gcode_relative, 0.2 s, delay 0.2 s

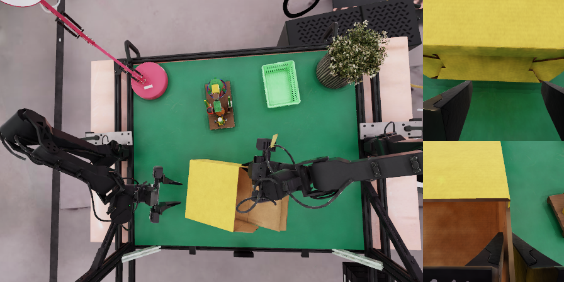R -51 -17 158, 10 72 -69, 99 -12 1, 2. L -143 212 104, -8 -90 -43, -100 10 0, 58. Camera 0 1 854, 4 12 -99, -2 -99 -12

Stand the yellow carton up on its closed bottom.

T1 G91 G1 X3.3 Y7.6 Z5.0 A-2.4 B0.3 C-0.1 S0.0
T2 G91 G1 X13.9 Y1.0 Z8.6 A1.0 B0.0 C-0.1 S47.0
